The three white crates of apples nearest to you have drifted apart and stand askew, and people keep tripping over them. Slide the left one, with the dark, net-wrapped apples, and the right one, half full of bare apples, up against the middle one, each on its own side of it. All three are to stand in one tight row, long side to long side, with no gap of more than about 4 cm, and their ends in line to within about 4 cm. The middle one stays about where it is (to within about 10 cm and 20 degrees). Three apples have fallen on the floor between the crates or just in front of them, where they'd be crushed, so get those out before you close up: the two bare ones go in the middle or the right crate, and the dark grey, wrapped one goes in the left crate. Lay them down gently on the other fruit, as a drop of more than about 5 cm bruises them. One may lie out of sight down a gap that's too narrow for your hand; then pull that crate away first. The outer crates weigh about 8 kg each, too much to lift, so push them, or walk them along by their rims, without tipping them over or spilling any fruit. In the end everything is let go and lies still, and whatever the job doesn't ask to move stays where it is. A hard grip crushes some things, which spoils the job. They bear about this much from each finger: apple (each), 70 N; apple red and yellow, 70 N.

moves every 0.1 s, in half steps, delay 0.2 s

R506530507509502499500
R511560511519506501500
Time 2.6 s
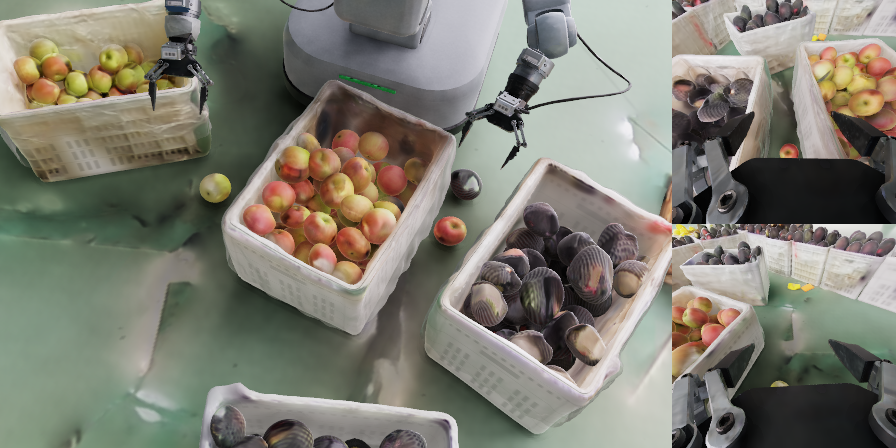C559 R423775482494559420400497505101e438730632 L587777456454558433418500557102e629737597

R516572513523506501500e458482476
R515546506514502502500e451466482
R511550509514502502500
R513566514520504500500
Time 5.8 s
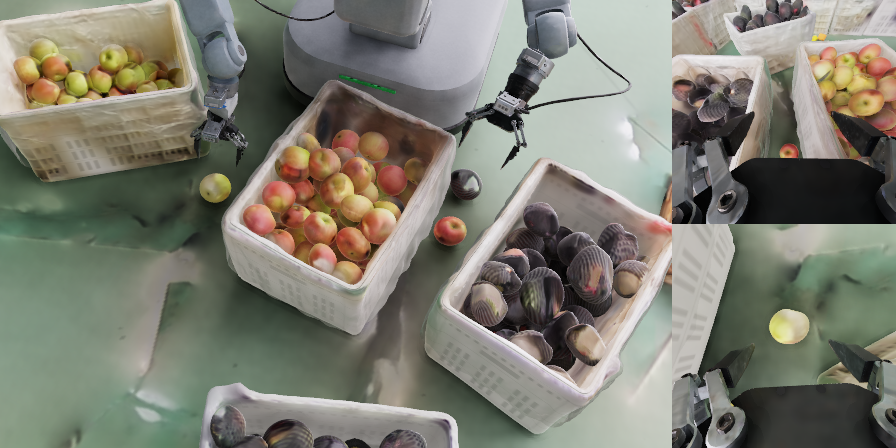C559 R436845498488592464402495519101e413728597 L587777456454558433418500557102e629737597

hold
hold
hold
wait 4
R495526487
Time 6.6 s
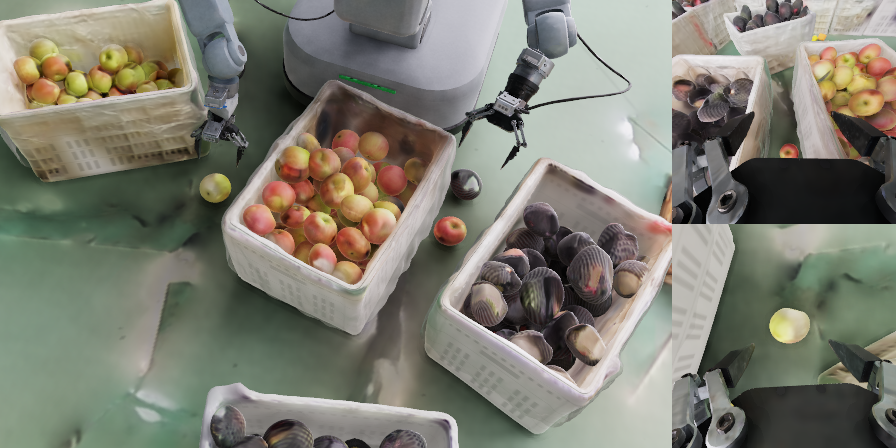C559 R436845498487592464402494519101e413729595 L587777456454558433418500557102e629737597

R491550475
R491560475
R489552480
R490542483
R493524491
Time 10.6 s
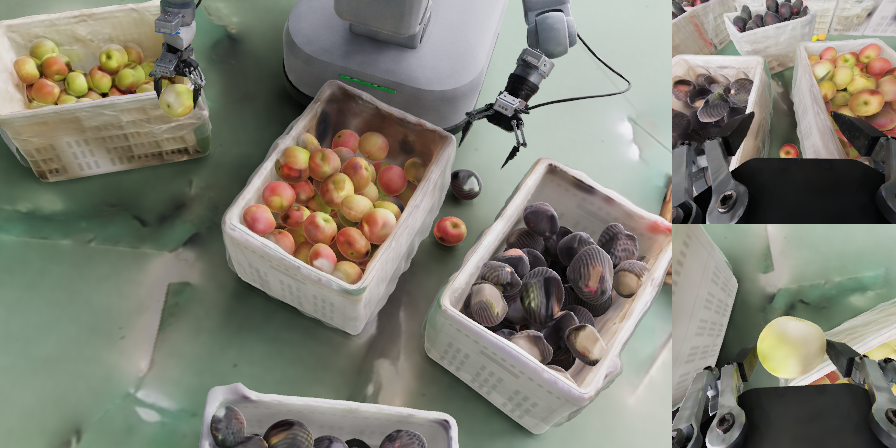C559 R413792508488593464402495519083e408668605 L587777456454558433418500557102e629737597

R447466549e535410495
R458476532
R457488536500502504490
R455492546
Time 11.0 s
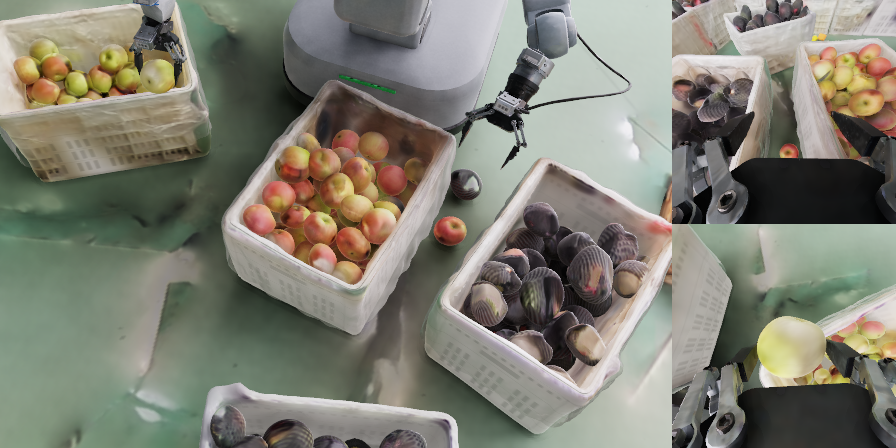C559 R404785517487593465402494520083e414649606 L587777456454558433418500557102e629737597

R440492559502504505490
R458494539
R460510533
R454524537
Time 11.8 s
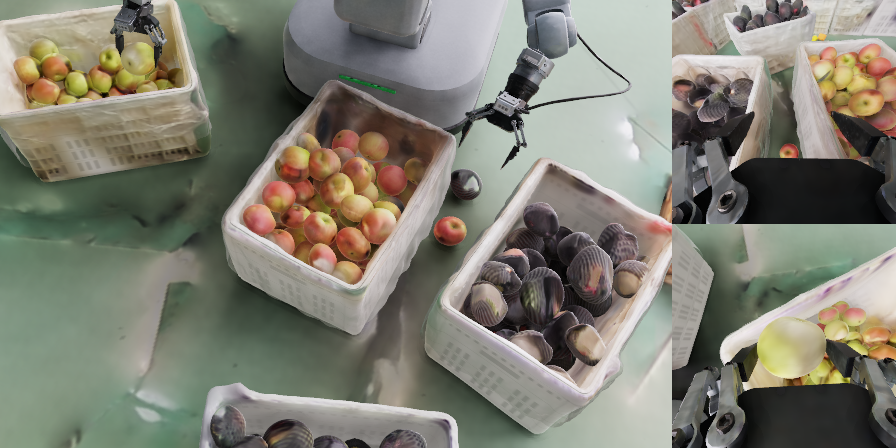C559 R389790534486593466403493521083e417645606 L587777456454558433418500557102e629737597

R451556538
R461534525
R463534521
R462548519
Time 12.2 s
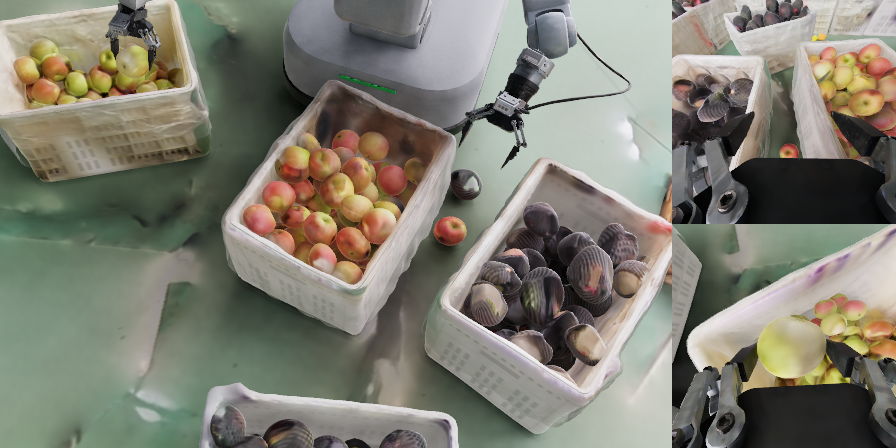C559 R384799539486593466402493521083e413651605 L587777456454558433418500557102e629737597

R458562528
R465538520
R465538516
R464550513
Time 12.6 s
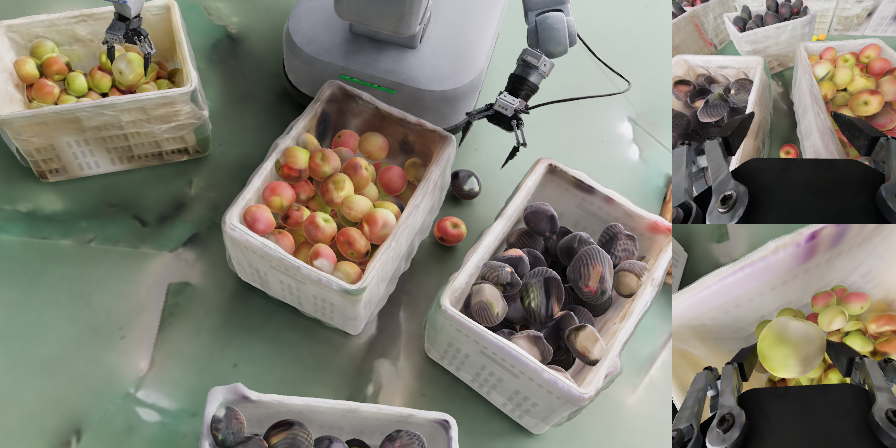C559 R379809543486593466402493521083e409659604 L587777456454558433418500557102e629737597

R464560519501502503490
R467540516
R469532511
R472530510
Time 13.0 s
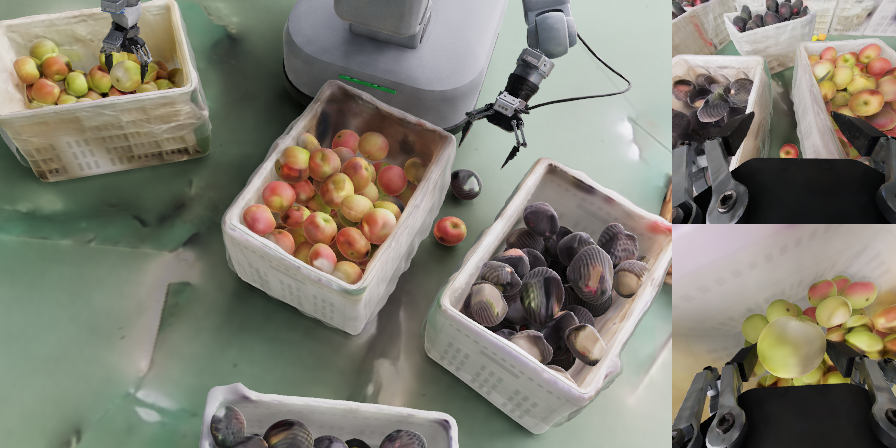C559 R374819545486593466403493522083e406667603 L587777456454558433418500557102e629737597

R476530510
R477522508
R481516505
R482512506
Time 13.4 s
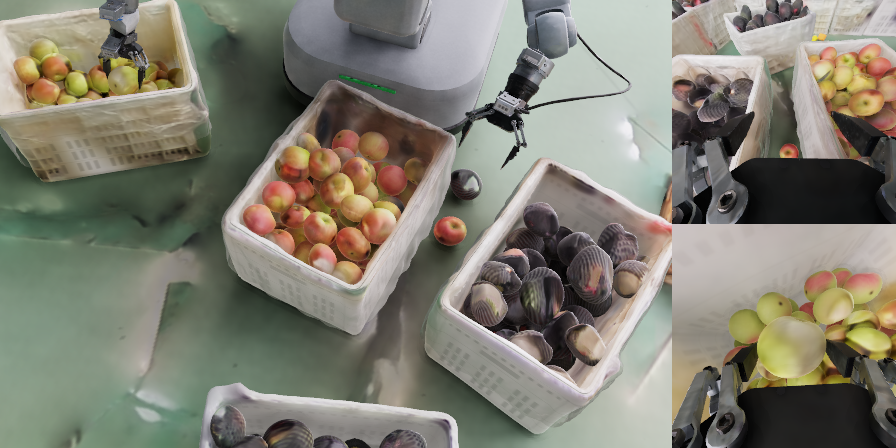C559 R371825546485593466403493522083e405673603 L587777456454558433418500557102e629737597

R485512505
R485512505
R485510505
R485510505
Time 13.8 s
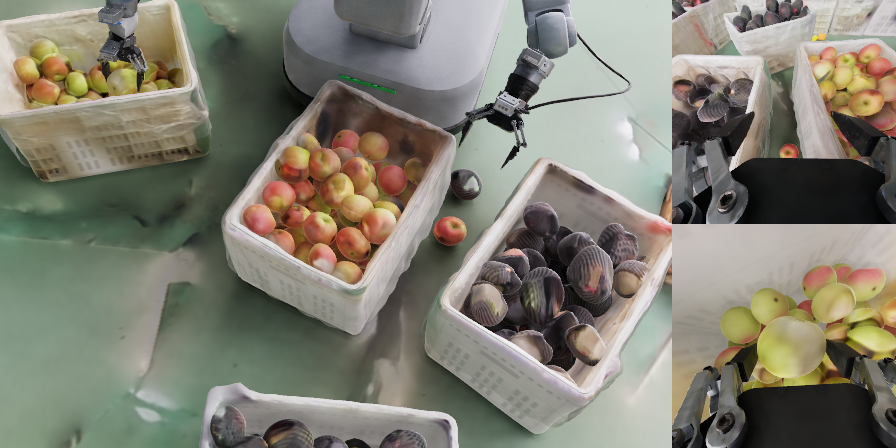C559 R370829547485593466403493522083e405677603 L587777456454558433418500557102e629737597

R488506503
R490500502
R491496501
R491496501
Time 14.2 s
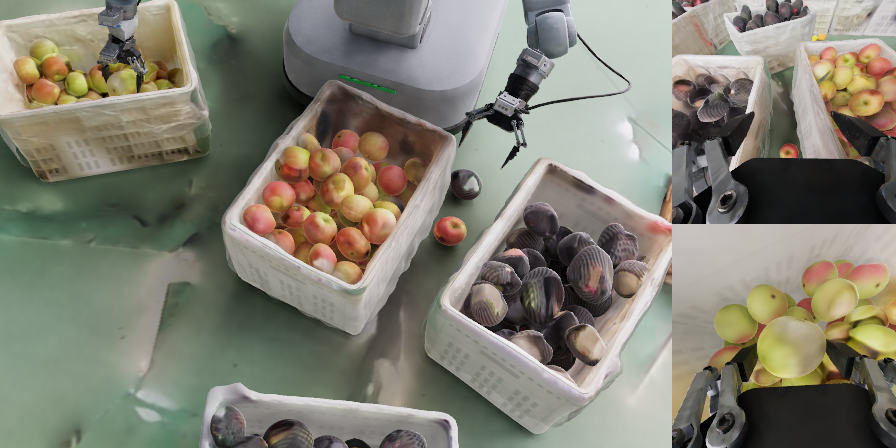C559 R369830547485593466403493522083e404678603 L587777456454558433418500557102e629737597

R491496501
R491496501
R494496500
R496498500
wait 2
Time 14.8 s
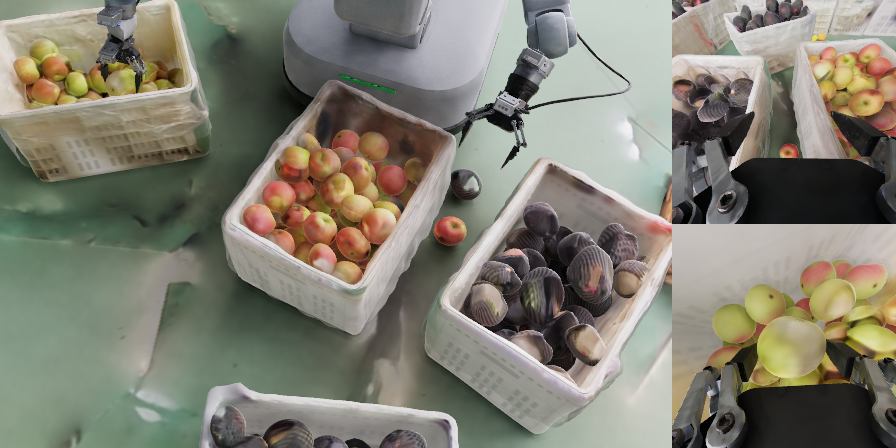C559 R368830548485593466403492522083e404678603 L587777456454558433418500557102e629737597

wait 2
R500506500
R500512500
R503514499
R502514501
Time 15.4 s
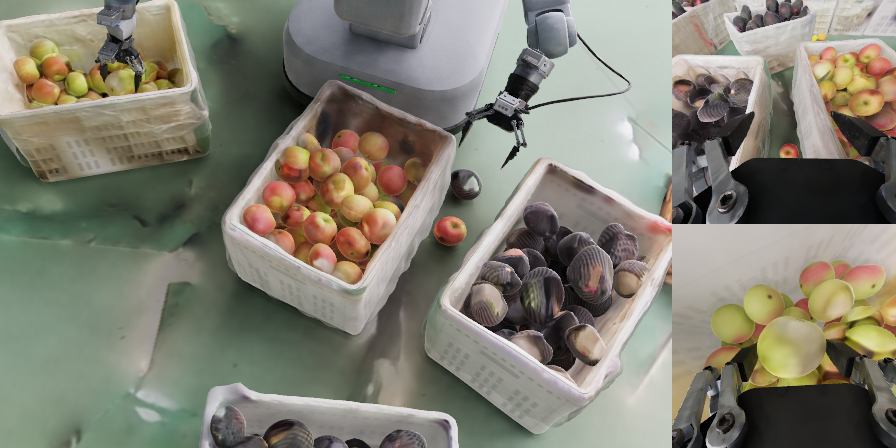C559 R368831548485593466403492522083e404679603 L587777456454558433418500557102e629737597

R500514500
R500514500
R500516500
R500516500
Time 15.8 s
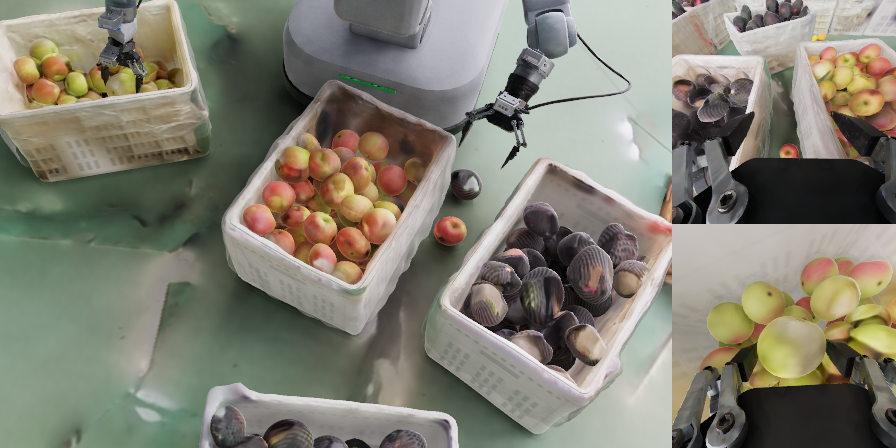C559 R368833547485593465403492522083e404682603 L587777456454558433418500557102e629737597

R500514500
R500514500
R500516500
R500500500
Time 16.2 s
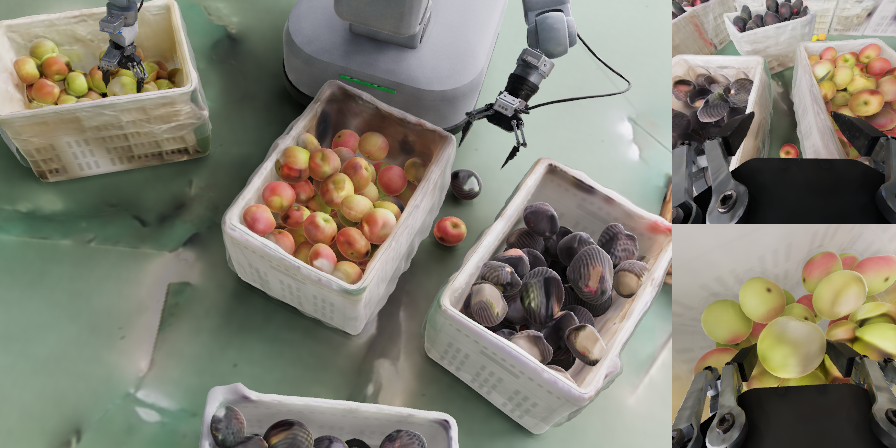C559 R368836548485593466403492522083e404684603 L587777456454558433418500557102e629737597

hold
hold
hold
hold
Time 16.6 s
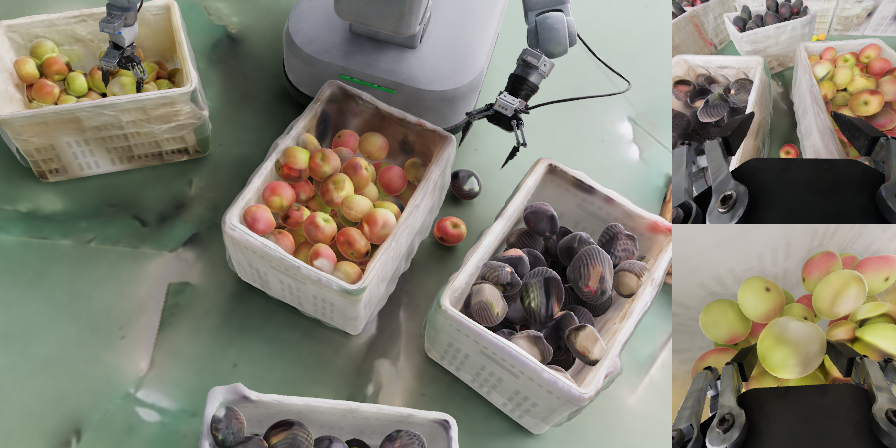C559 R367836548485593465403492521084e404684603 L587777456454558433418500557102e629737597

R502500501500500500514 L502524505516498504500
R502498501500500500514 L502548510529498508500
R503470503500500500512 L504550506529498508500e559492453
R505442509 L504544506527498507500e604440448
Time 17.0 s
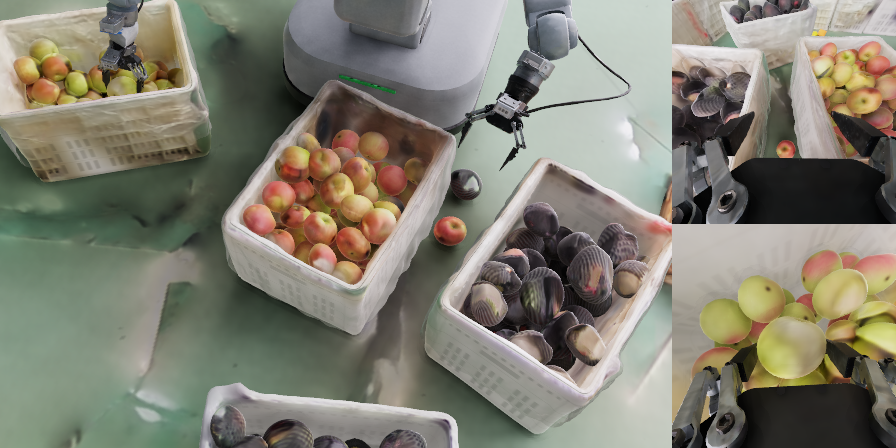C559 R367836548484593466403492522092e404682603 L587781457453563439417492556102e634736593

R506432511 L506546511526498505500
R513436510 L508552516526498500500
R515434511 L506552516528496501500e584426434
R511434509 L506548516526498500500e573432429
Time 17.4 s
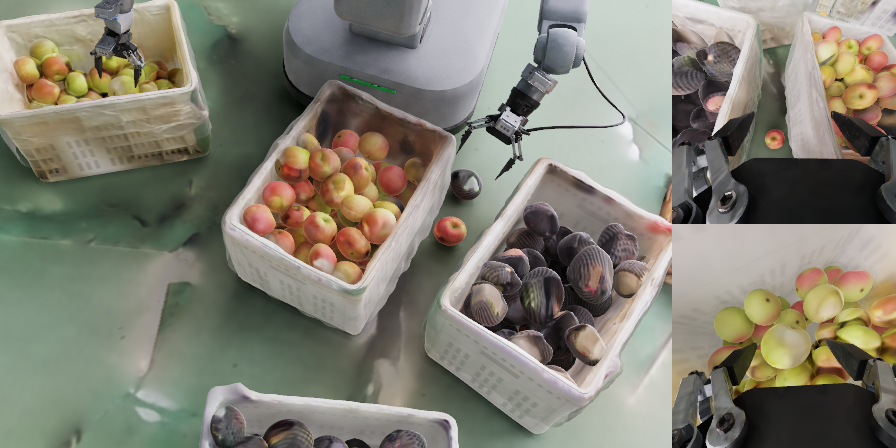C559 R367823549484592465403491522096e406671603 L588789458451570449417478551102e650727582

R510434507 L511550515524498499500
R511432505 L510550513526494500500
R508434506 L511548511526494500500e544452425
R508434506 L512548512526494496500e540452421
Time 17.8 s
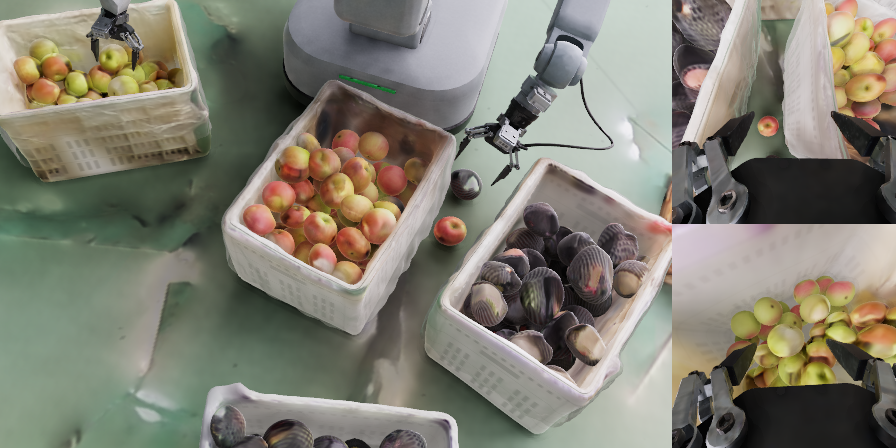C559 R368808550484592465403491522096e409657603 L588798460451578461416468543102e662716568

R508432506e527436487 L514552513525492493500
R505432504e530438486 L510548513522494494500
R506434502 L511544509519492491500e518474432
R507432503 L516544509519490486500e516470426
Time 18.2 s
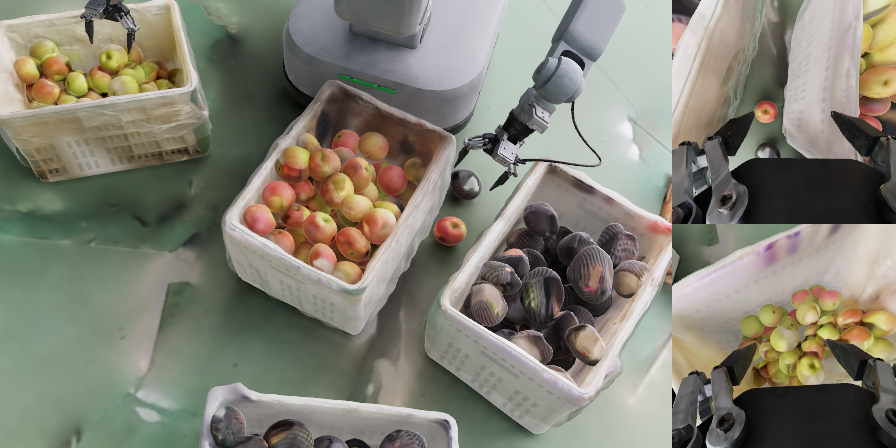C559 R368794551484592465403491522096e415645602 L590807463454585473413463533102e669710554

R504432502 L514542513517492485500
R504432502500500500505 L511548509513488484500
R504432500500500500505 L506552502511486483500e505468400
R503432499 L502552505513486486500e503450375
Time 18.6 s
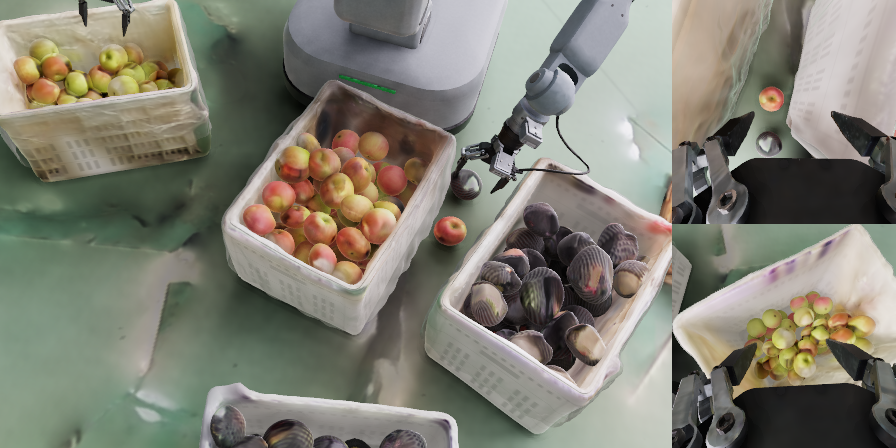C559 R369780552484593466403492522097e422634601 L593816464466592480407470521102e671705539

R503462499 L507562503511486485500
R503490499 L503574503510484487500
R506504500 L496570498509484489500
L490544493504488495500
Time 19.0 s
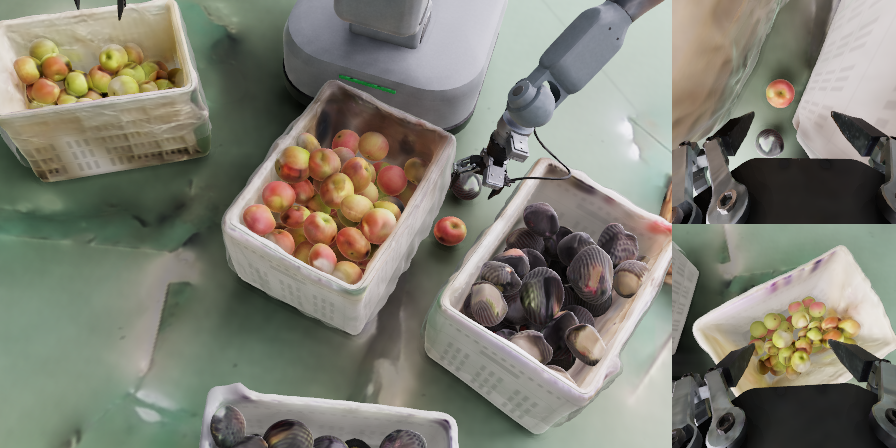C559 R369771551484592466403491522101e428628601 L594828465478596484403479508102e670705525

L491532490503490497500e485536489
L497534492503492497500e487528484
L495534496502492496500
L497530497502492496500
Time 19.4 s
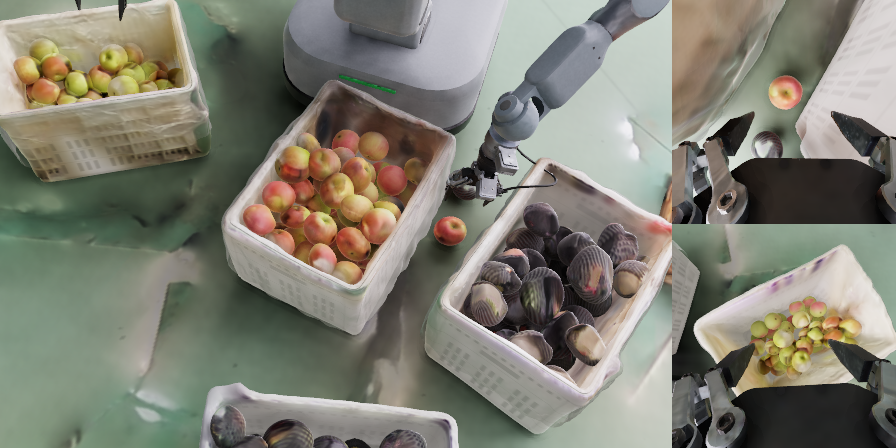C559 R369771551484592465403491522101e428628601 L592837464482597486402482500102e666718526

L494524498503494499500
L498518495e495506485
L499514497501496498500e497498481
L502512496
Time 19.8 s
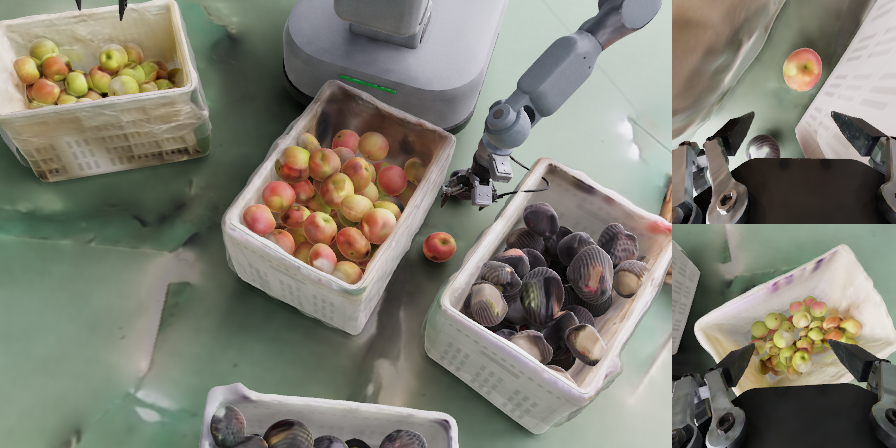C559 R369772551484593465403491522101e428628601 L591842464484598487402483495102e664724525

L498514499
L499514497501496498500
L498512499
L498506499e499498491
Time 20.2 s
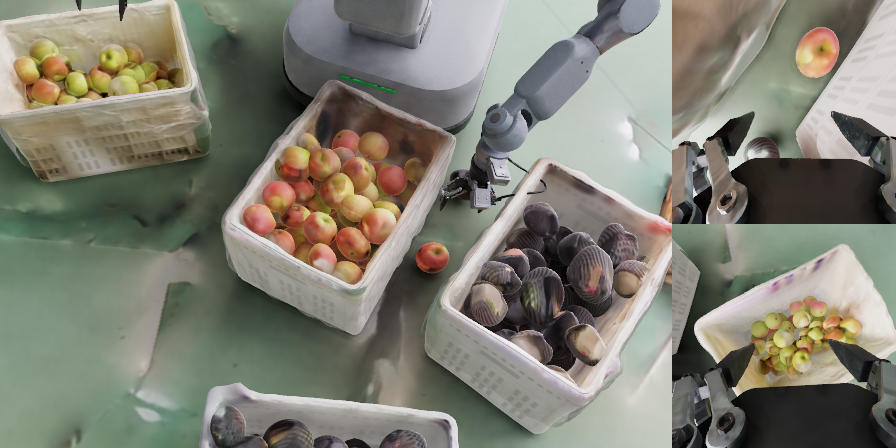C559 R369772551484593465403491522101e428628601 L591844464485598487401484493102e663725523

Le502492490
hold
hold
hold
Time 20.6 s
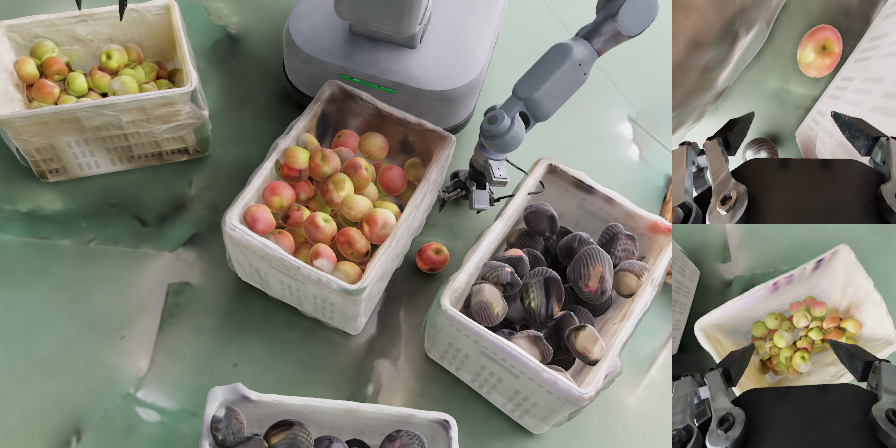C559 R369772551484593465403491522101e428628601 L591845464486598487401484493102e662727523

hold
L489500476498488499500
L477500451495478496500
L461498442496480498500
L462496447499486502500
L469498454499490502500
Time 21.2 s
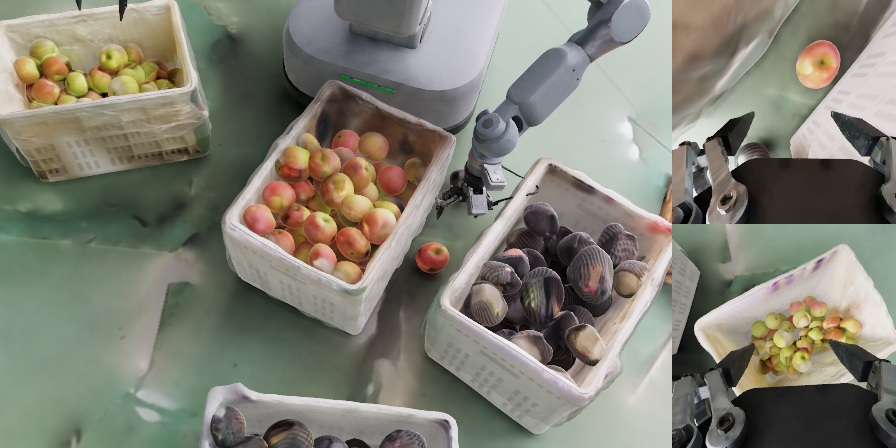C559 R369772551484593465403491522101e428628601 L587845457489598484403486482102e658732522

L484500476
L485502483502494501500
L485502483504492502500
L481500479502494501500
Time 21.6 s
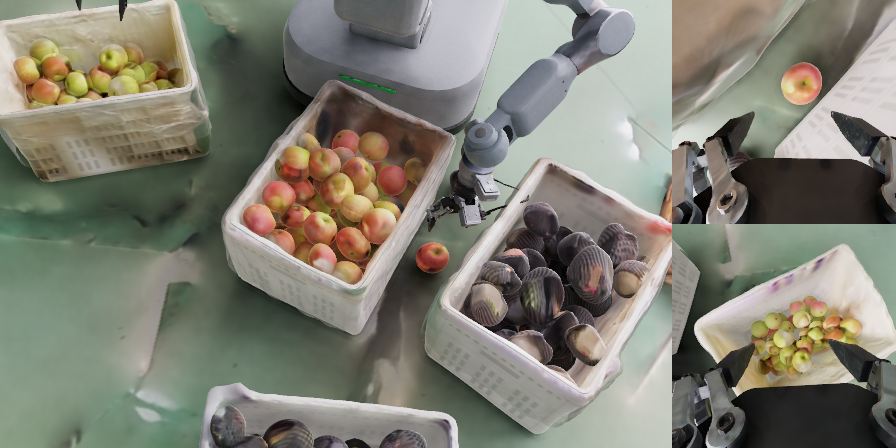C559 R369772551484593465403491522101e428628601 L583845451489598483404485476102e653739520

L487500484500494500500
L488500488e491504485
L493502491502496501500e494500484
L494500489
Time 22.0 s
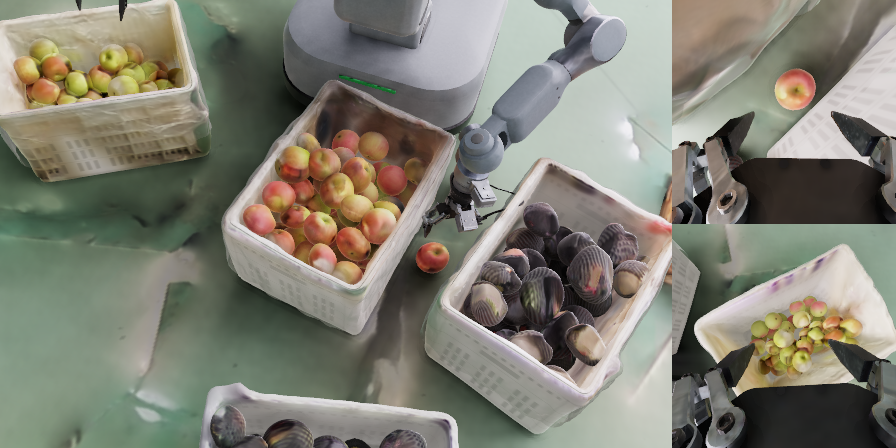C559 R369772551484593465403491522101e428628601 L579845447489598484405484472102e650742518

L494500489501496498500
L490502492
L492502494502498501500
hold
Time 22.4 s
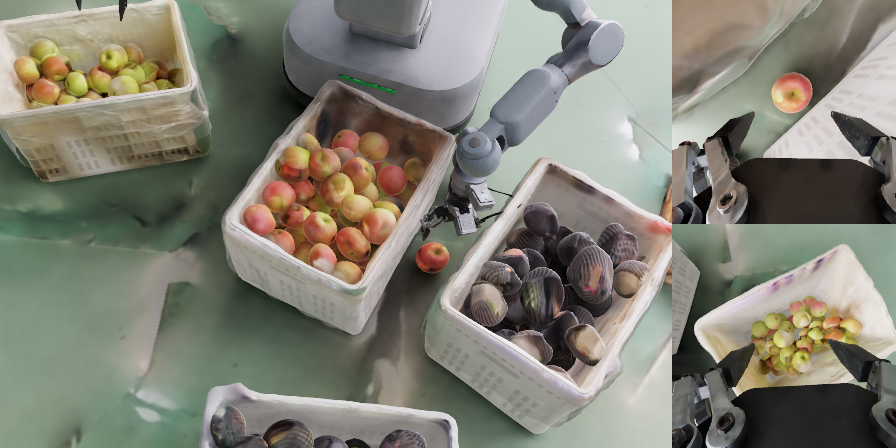C559 R369772551484593465403491522101e428628601 L578845445489598484406485470102e649743516

hold
hold
hold
L497528492
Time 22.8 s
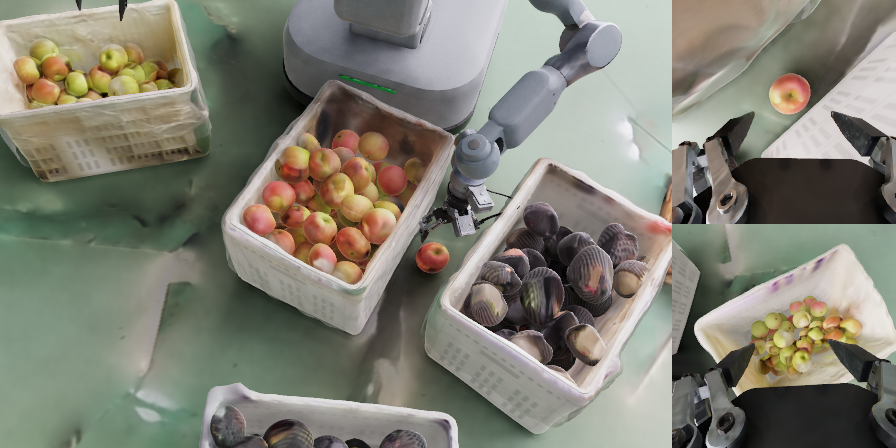C559 R369772551484593465403491522101e428628601 L578845445489598485406485469102e647745516

L495554485
L498566488
L500556489
L499544491
L502526494
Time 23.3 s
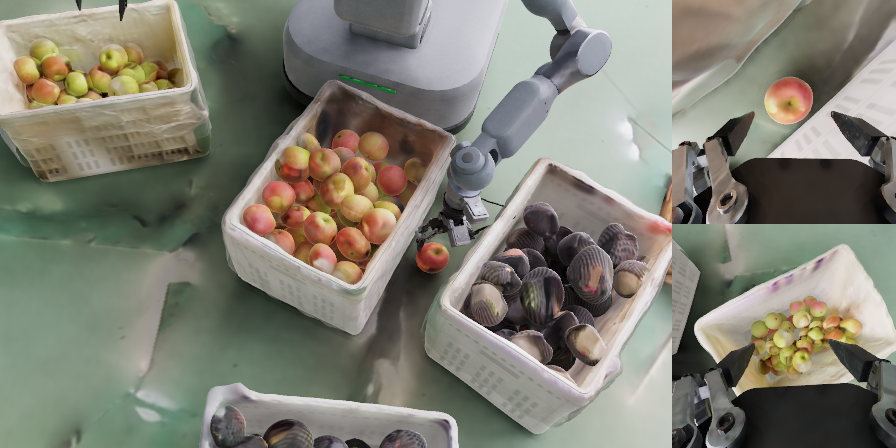C559 R369772551484593465403491522101e428628601 L576856442489598485406485469102e643748515

L502522496
L500522496
L496522498
L501518498
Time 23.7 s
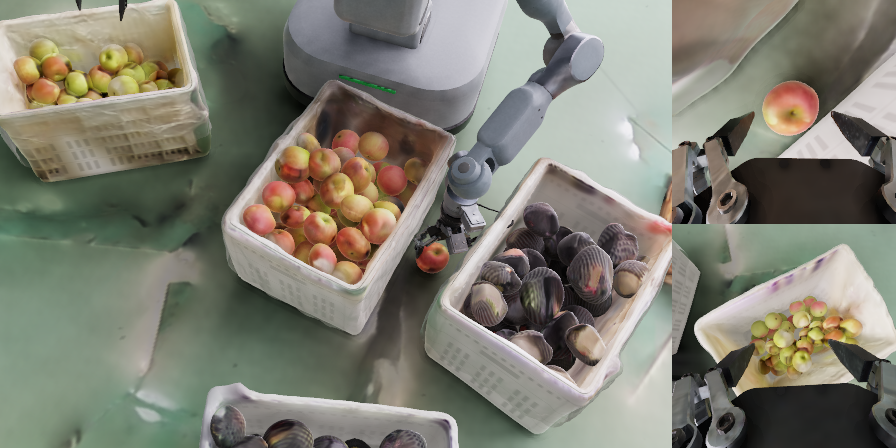C559 R369772551484593465403491522101e428628601 L576861441489598485406485469102e640750514

L499514497e498496488
L501514498e501494487
L503512497
L503514497
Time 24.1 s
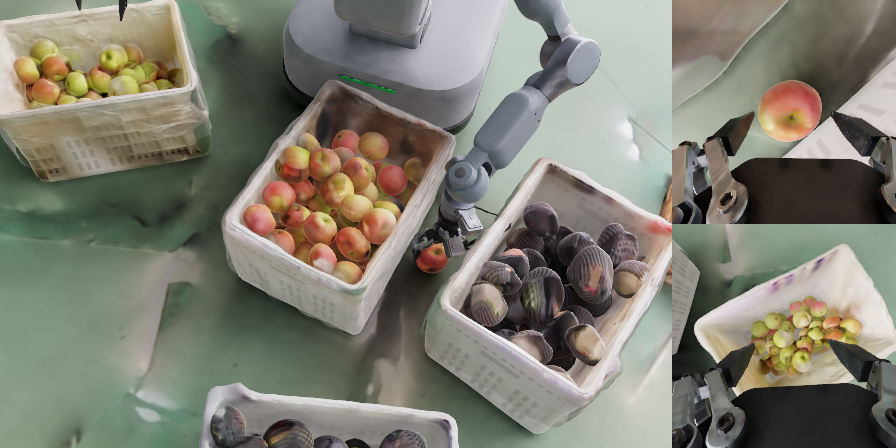C559 R369772551484593465403491522101e428628601 L575864440489598485406485469102e638751513

L499512497
L498506499500500500460
L500502500500500500460
L501500498500500500460
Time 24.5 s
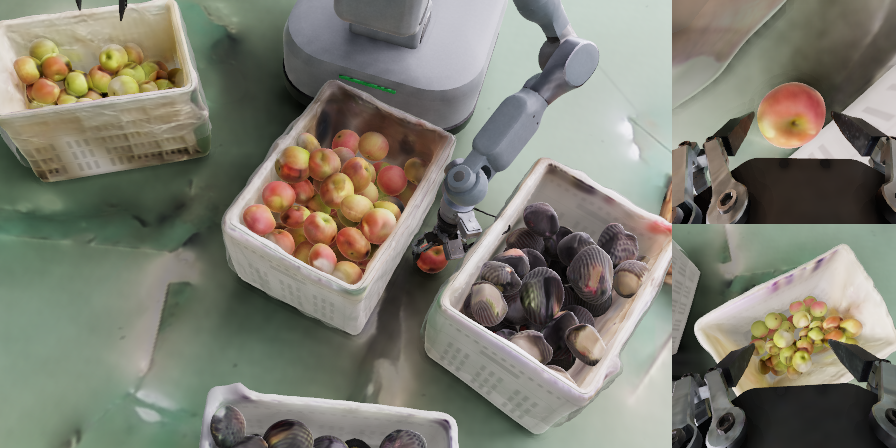C559 R369772551484593465403491522101e428628601 L576866440489598485406485469092e638751512

L501500498500500500460
L501500498500500500460
L500500500500500500460
hold
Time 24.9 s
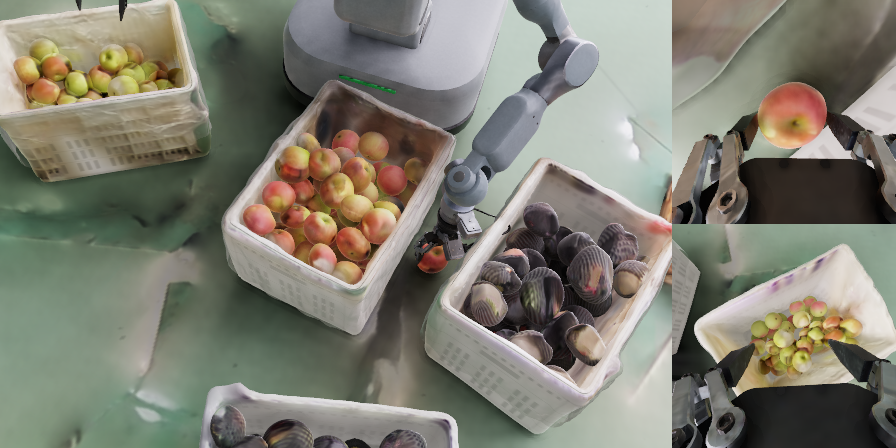C559 R369772551484593465403491522101e428628601 L576866440489598485406485469083e639751512

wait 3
L501452503
L504406506
L500376500495502502490
L494376504495504502490
L492378508496506500490
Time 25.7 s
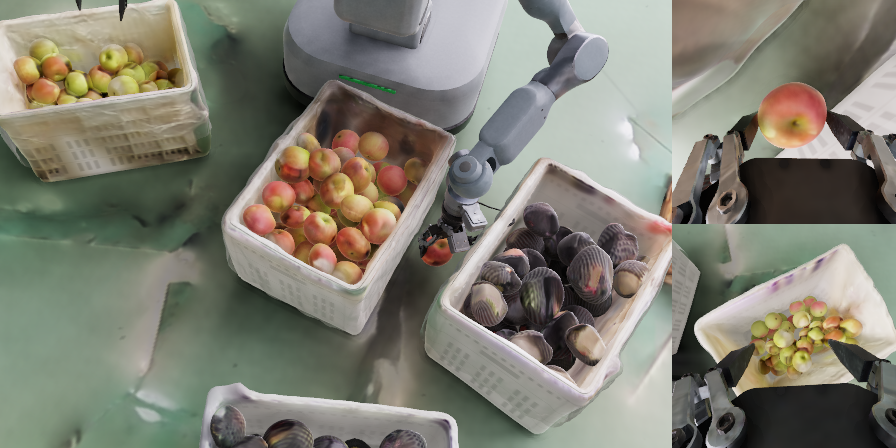C559 R369772551484593465403491522101e428628601 L578852441490598485406486469083e644746512

L491378505496508500490
L492376503496510500490
L492378503494510500490e530456495
L489376500492512499490e527452492
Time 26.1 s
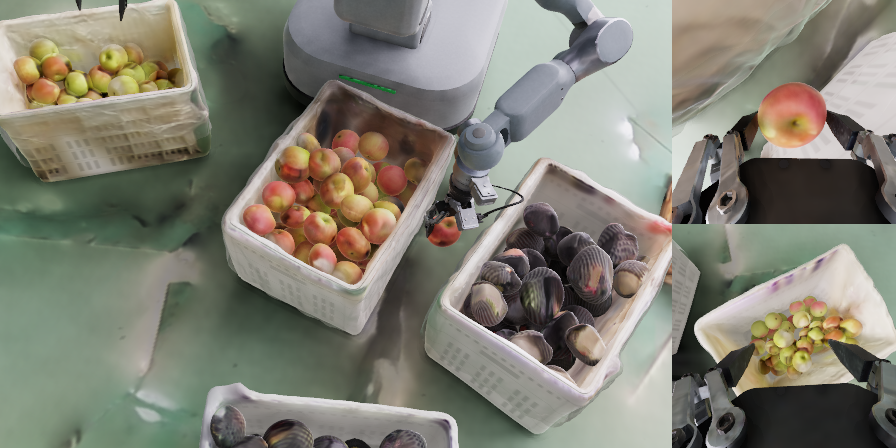C559 R369772551484593465403491522101e428628601 L578828443490598484405486473083e652736512

L488376502494512500490
L487376501492516499490
L483376499490518498490
L469384517493524495490e508450464
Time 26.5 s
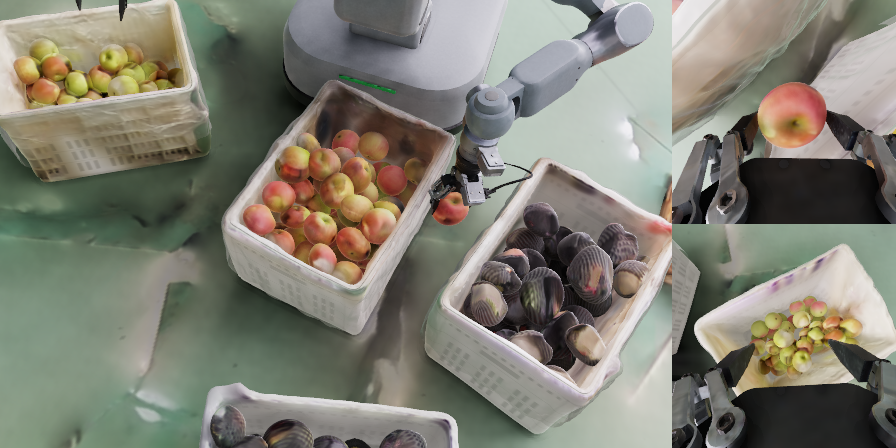C559 R369772551484593465403491522101e428628601 L577805444490598482403487481083e657726508

L459390530494530493490e498460454
L452428543499532491490
L449462550505528493490
L453480550507524494490
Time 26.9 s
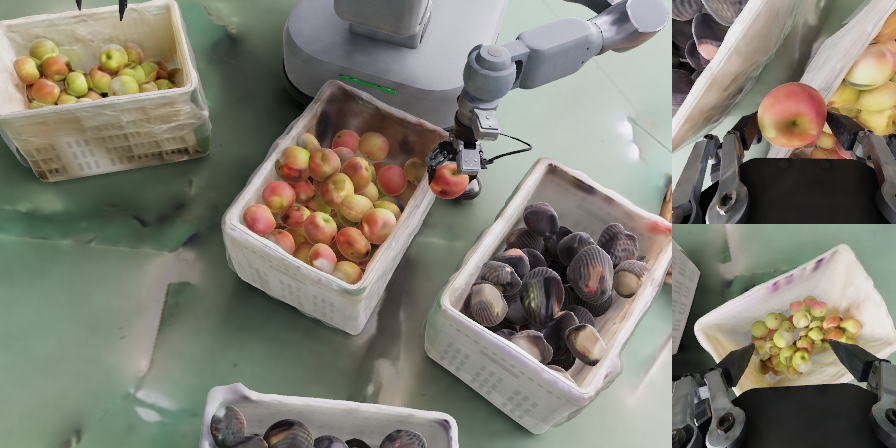C559 R369772551484593465403491522101e428628601 L570785450492598482400491499083e657718501

L461494546505524493490
L459508550508524492490
L454516557511524494490e464476441
L472506531506514496490
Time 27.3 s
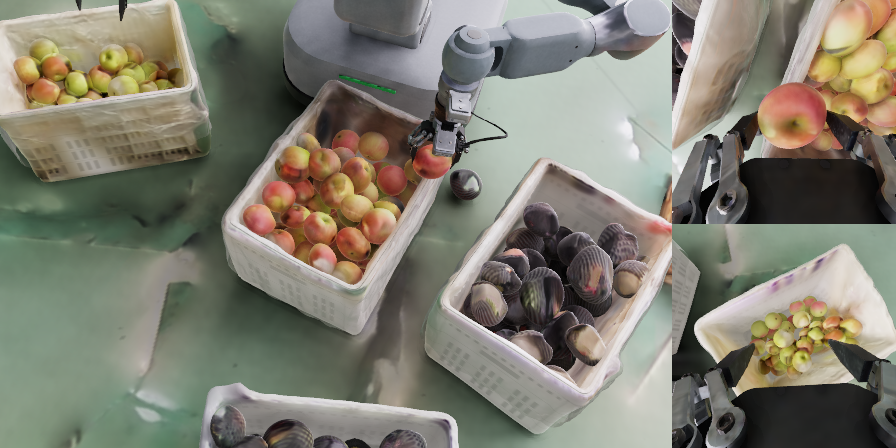C559 R369772551484593465403491522101e428628601 L561785461493599489401495515083e653713491

L476514531506512496490
L469526543508516497490
L460534555510520496490
L475522533506514496490e472494469
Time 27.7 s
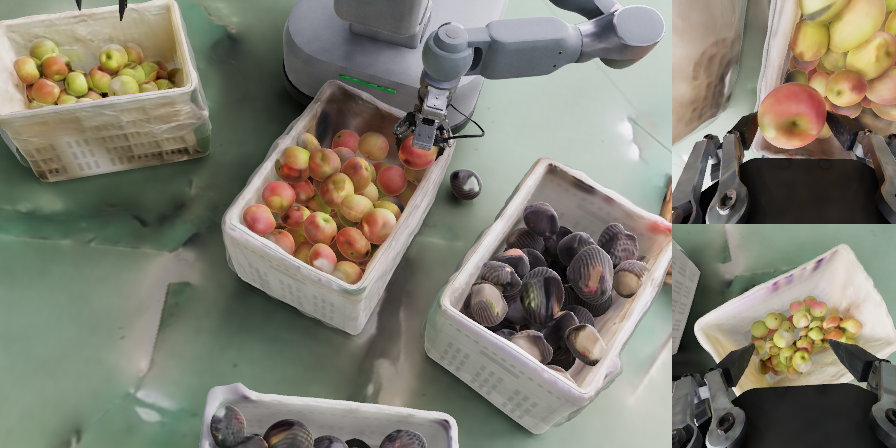C559 R369772551484593465403491522101e428628601 L554788469495600496403496525083e647712483

L479528528505512498490
L477540534507512499490
L469552548510514498490
L482536533505510498490e471496475
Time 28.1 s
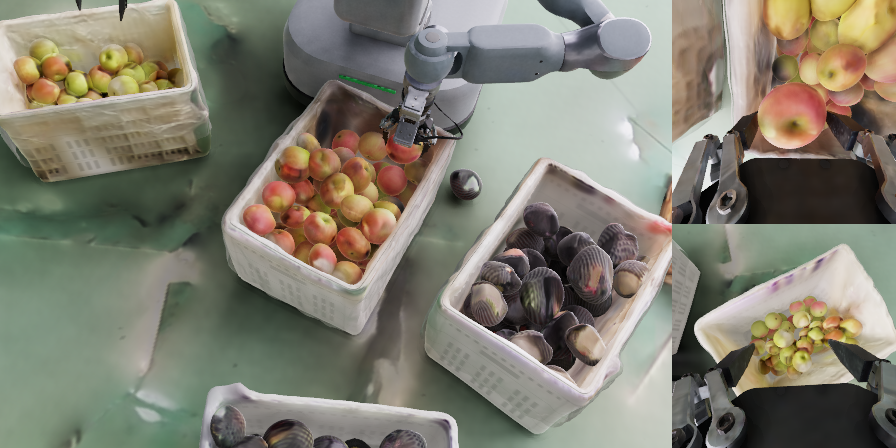C559 R369772551484593465403491522101e428628601 L548795476496600501406496535083e641714477

L486540529505508498490e478488475
L489550521503508497490
L485560531505508498490
L491544527504506500490
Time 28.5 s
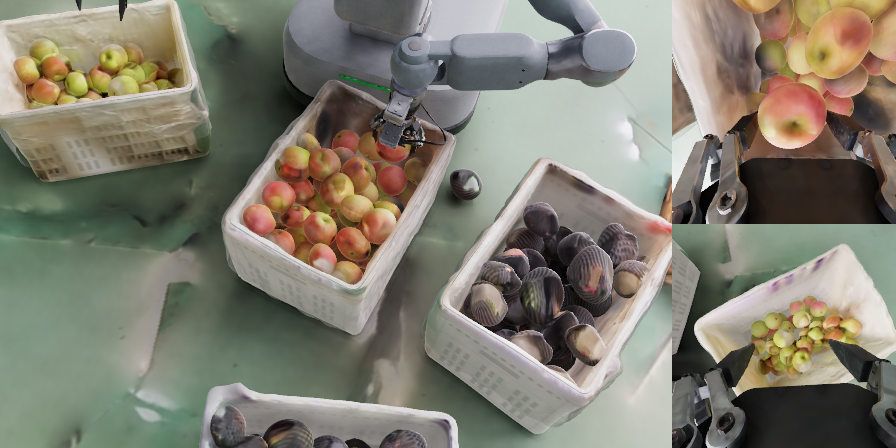C559 R369772551484593465403491522101e428628601 L544804482497600505409496540083e635716474

L496540520e484496487
L499538513e485490485
L501534509
L499526508
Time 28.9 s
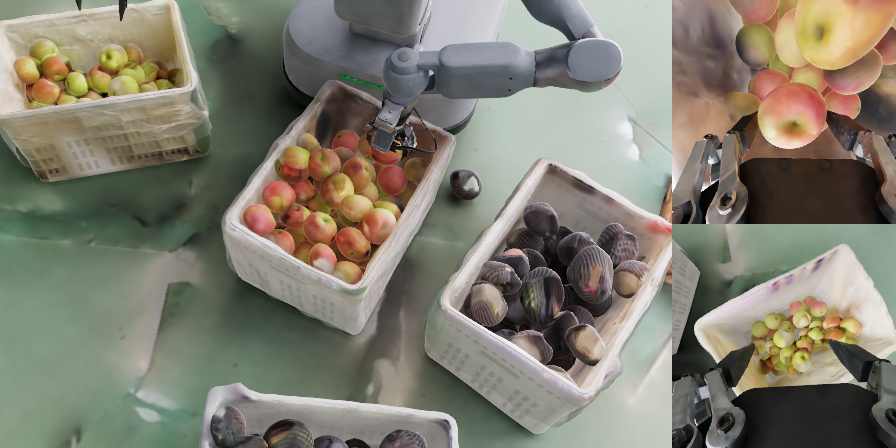C559 R369772551484593465403491522101e428628601 L543813486497600507410495543083e632718472

L498522510503502499490
L501520509e489496491
L500516506e488490488
L499512502
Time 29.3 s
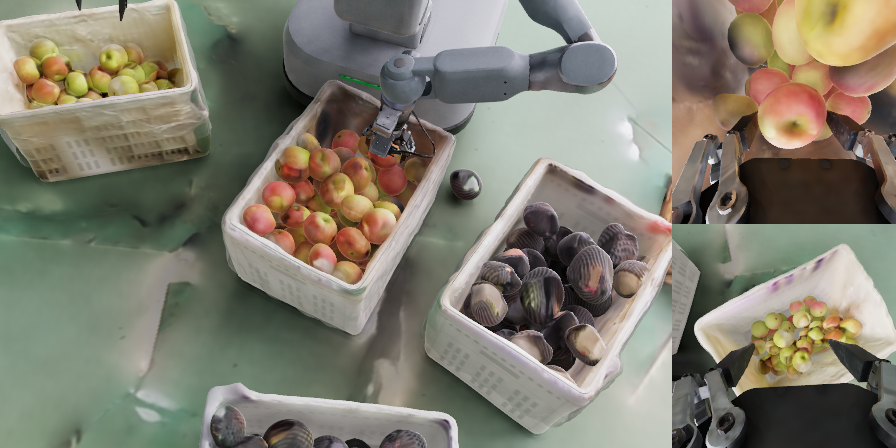C559 R369772551484593465403491522101e428628601 L542817488498600508410495543083e630718471

L497510501
L498512504
L500512506
L500508506e492494492
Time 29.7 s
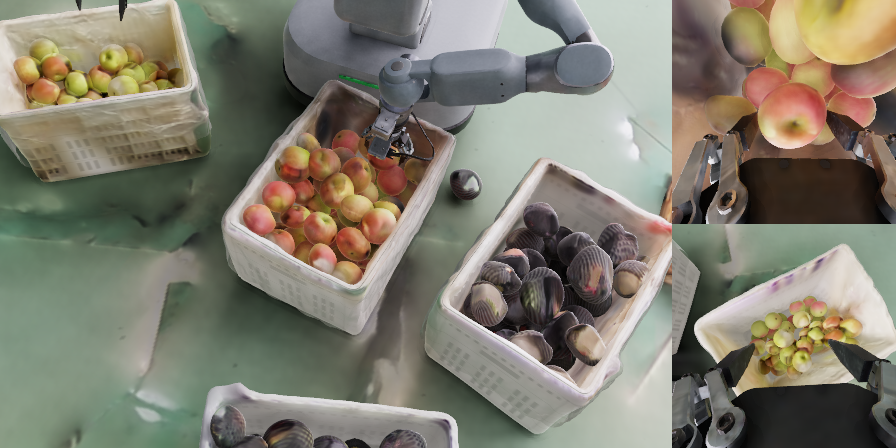C559 R369772551484593465403491522101e428628601 L542820488498600507410495543083e628718470

L498504504e494492493
hold
hold
hold
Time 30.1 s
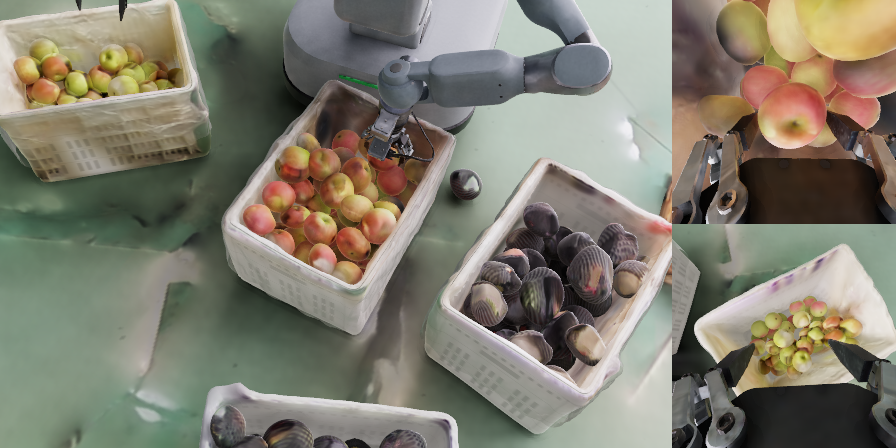C559 R369772551484593465403491522101e428628601 L542821489498600508410495543083e628717469

L500504500
L500508500
L501512503
L500510504
L501510503
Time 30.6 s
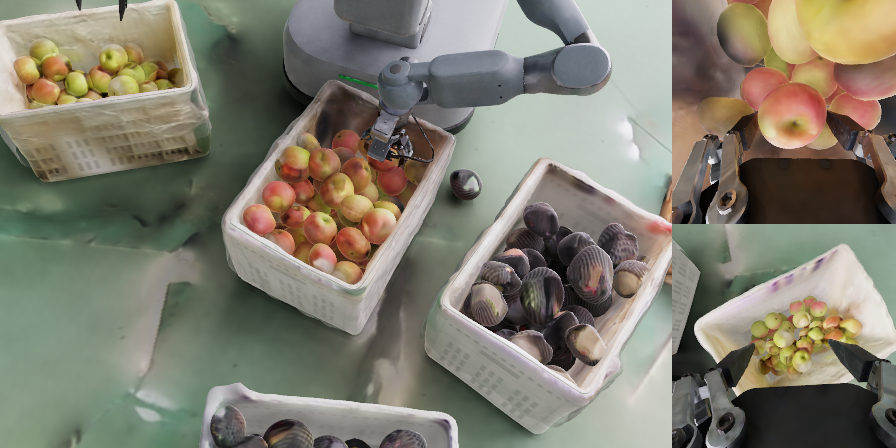C559 R369772551484593465403491522101e428628601 L542822488498600507410495543083e628717469

L501512503e492496492
L502514505e492496492
L502508501
L499508497
